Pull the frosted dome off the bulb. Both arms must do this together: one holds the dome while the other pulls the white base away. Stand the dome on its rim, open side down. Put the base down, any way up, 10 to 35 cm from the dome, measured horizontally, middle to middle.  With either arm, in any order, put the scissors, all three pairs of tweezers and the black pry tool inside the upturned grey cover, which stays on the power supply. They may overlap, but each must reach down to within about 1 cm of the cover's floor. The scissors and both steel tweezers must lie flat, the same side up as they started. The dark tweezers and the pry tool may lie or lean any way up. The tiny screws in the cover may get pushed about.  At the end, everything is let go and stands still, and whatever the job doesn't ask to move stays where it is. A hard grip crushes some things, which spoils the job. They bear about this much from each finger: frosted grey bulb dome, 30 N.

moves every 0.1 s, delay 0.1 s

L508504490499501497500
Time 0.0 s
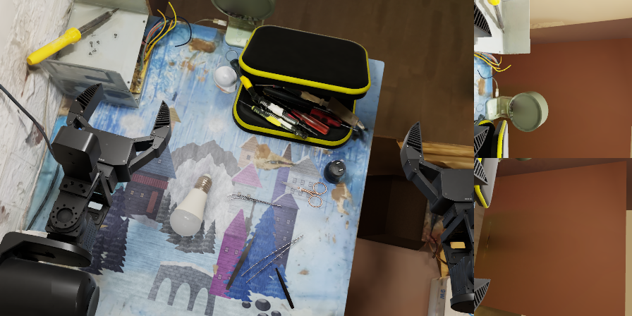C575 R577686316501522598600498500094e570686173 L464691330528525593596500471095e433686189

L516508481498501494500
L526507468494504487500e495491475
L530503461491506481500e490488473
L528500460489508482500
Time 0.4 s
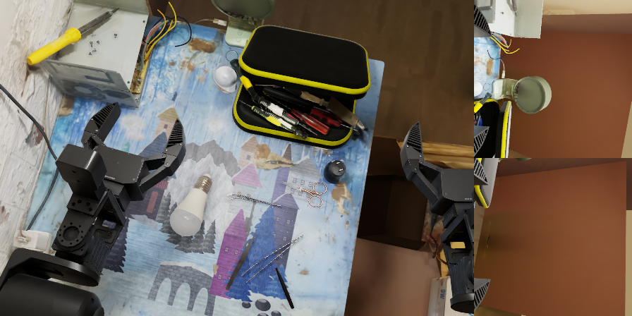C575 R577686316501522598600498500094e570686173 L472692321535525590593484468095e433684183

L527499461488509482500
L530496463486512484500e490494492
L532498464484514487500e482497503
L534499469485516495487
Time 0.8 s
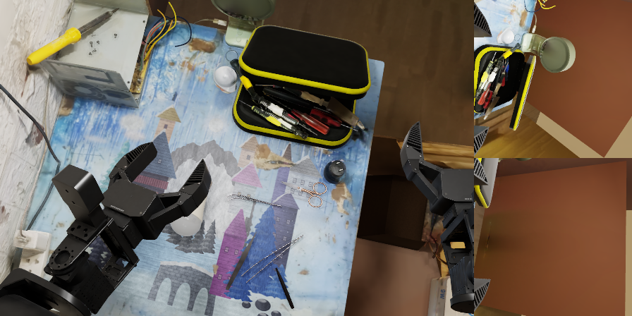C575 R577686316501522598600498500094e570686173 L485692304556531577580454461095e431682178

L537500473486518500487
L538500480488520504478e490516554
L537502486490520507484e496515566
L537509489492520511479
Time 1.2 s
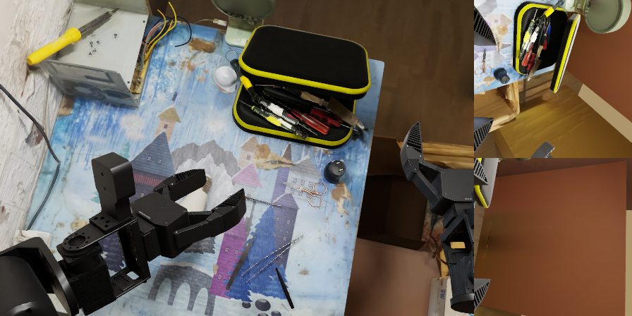C575 R577686316501522598600498500094e570686173 L501694291573546551568445452078e428686193

L539509492493520512485
L539511494494519513480e500497575
L534518495495518516486e487487573
L526526490496517520481
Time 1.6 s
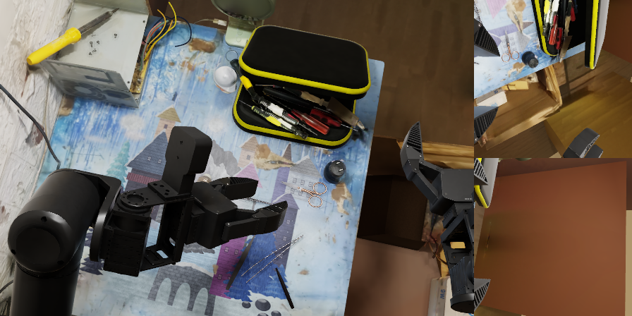C575 R577686316501522598600498500094e570686173 L516699287573564525564452440056e432688221

L522529489498516521486
L514533487499513522482
L507536485499511524488e496473550
L500539482499510525491e498473545
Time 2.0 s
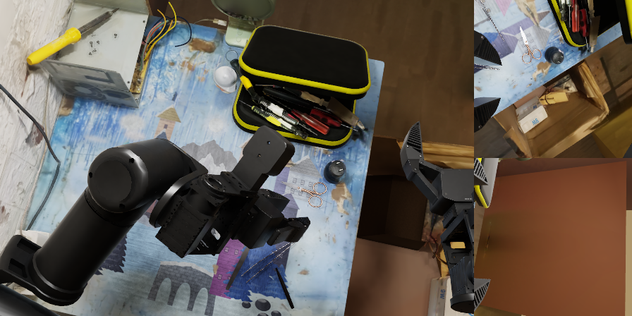C575 R577686316501522598600498500094e570686173 L524711281554584510563468429036e432681243

L494541483501509526495
L493543480501508525500
L494542479500508523500e522486523
L494536484500505517500e515486520
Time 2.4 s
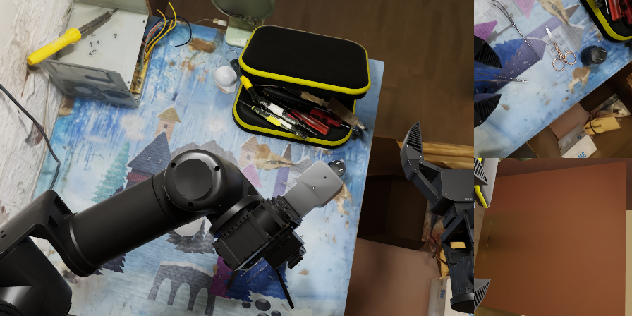C575 R577686316501522598600498500094e570686173 L522728273522597506561491421030e436674255

L494528492501503512500
L498515496500502505500
L500505499
hold
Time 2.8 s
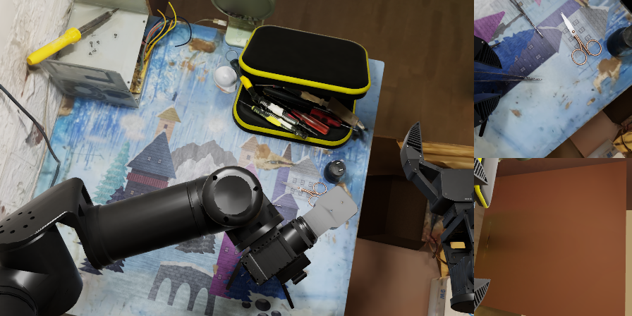C575 R577686316501522598600498500094e570686173 L520737270509599506558500419030e440671259

hold
hold
L500510503
L500520504500501500500
L500522500e501496505
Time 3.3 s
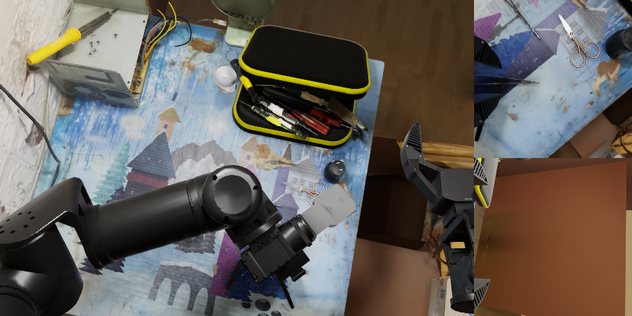C575 R577686316501522598600498500094e570686173 L520740271509599507558500419030e440671260

L501520499e500493507
L497514503
L496511502
L497506500500500501471
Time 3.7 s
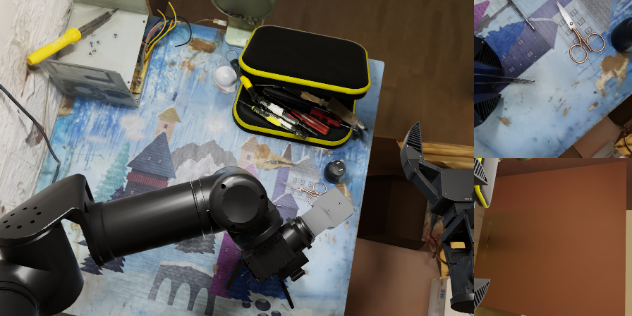C575 R577686316501522598600498500094e570686173 L520746271509599506557499418030e441670261

L498504499500500501471
L499502498500500500480e498495505
L499502498500500500493e498495505
L496502499500500501493
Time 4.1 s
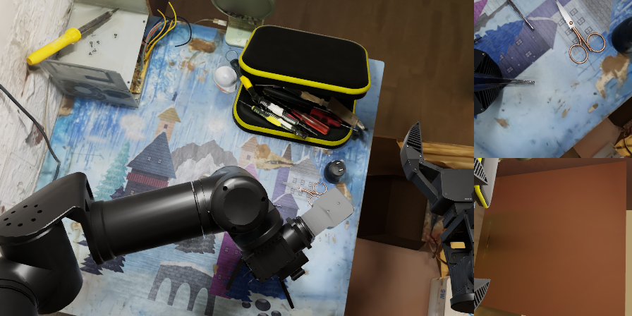C575 R577686316501522598600498500094e570686173 L521747271510599506558499418008e441669261

L497502500500500501493
L498502500
L499501499
L499501499
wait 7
L496490505
L494479510499499500493
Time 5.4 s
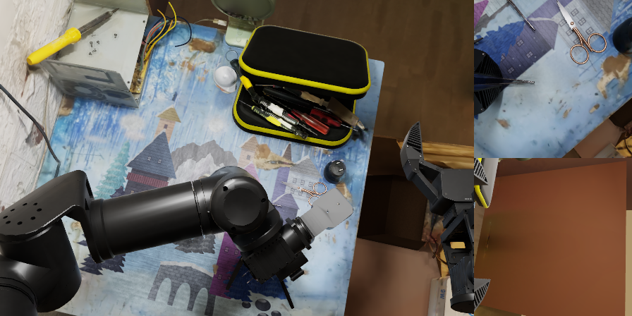C575 R577686316501522598600498500094e570686173 L520747271509599506557500418008e440668262

L486471532500495499493
L478469548501492498493
L469472559502490499493
L467476559501490499493e479469518
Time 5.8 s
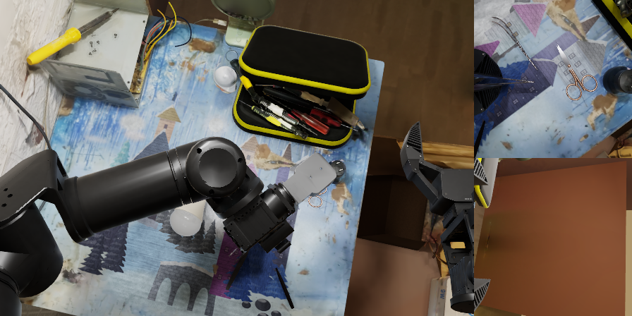C575 R577686316501522598600498500094e570686173 L512737284509599505563498423008e435662267

L464478560501489500493e481469516
L460477561503489501493
L462478558504490500493
L463479559506491500493
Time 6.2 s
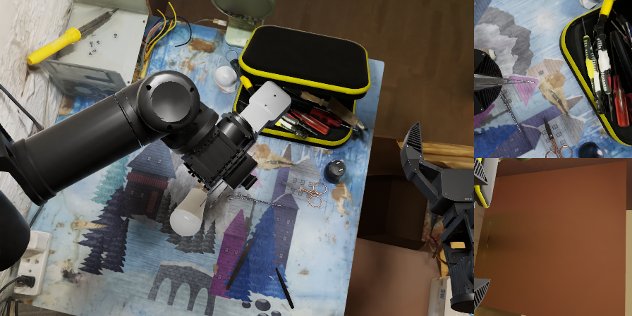C575 R577686316501522598600498500094e570686173 L500731304508599507573499431008e428653272

L468480562507492500493
L472480564508492499493e498474512
L476480566509493498493e501473512
L475481567510494499493
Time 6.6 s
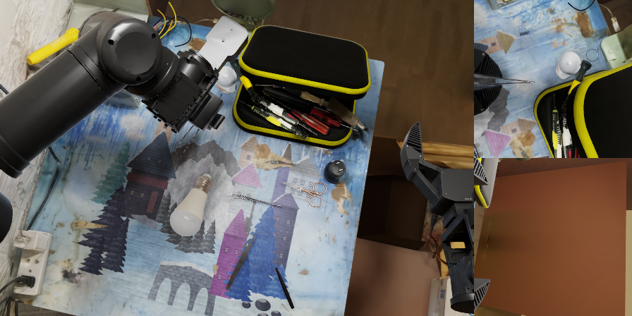C575 R577686316501522598600498500094e570686173 L485723331508598518581504441008e426644276

L473483564509493499493
L474483561509493499493
L462484549505491500493
L452485537501490501493
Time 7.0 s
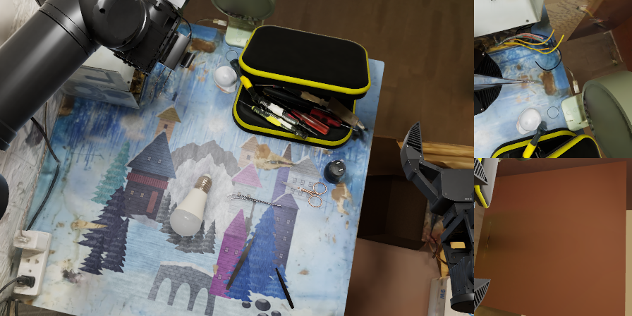C575 R577686316501522598600498500094e570686173 L472718356506595529587510451008e428636279

L447494523498489503493
L450502513496489503493
L468511506496493502493
L484514505498496501493
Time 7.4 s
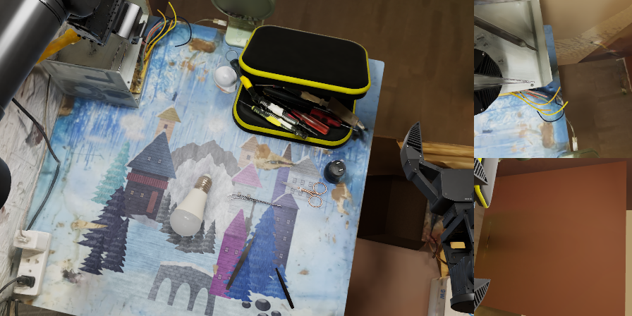C575 R577686316501522598600498500094e570686173 L451718364499597526593511464008e431631281

L499513503
L500511503
L503507502500501500514
L505503501500501500510
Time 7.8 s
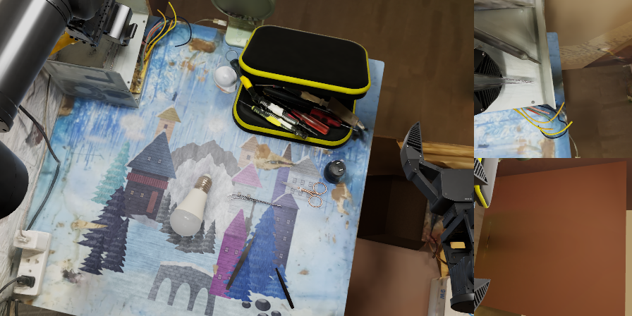C575 R577686316501522598600498500094e570686173 L448723366498597524594511467008e435631282

L505500501500501500508
L505499502
L505498502
L505498502
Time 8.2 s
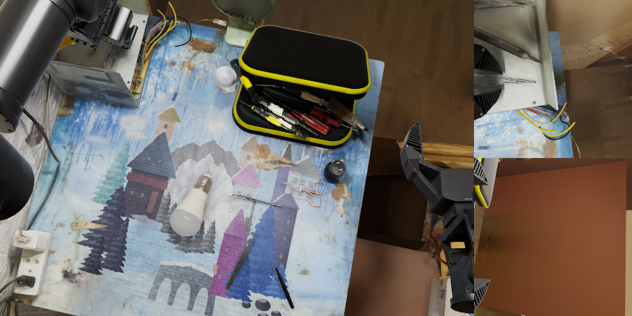C575 R577686316501522598600498500094e570686173 L447724365497597524594511466016e437631282

L504498502
L502498502
L502499501
hold
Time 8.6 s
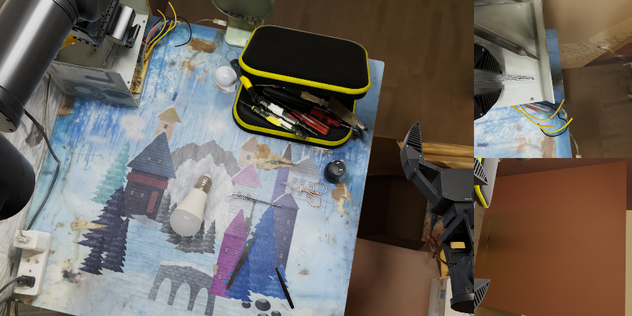C575 R577686316501522598600498500094e570686173 L449724366498597524593511466017e436631282

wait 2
L503487496
L506475491501501501500
L517467479501503504500
L528468466500506506500
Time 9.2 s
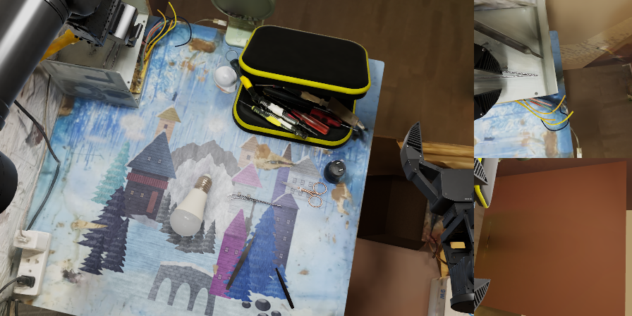C575 R577686316501522598600498500094e570686173 L450717363495597525593514465017e432631281

L541477453496510507500
L539483448494510510500
L538486444489511511500
L538485439485513512500e518480510
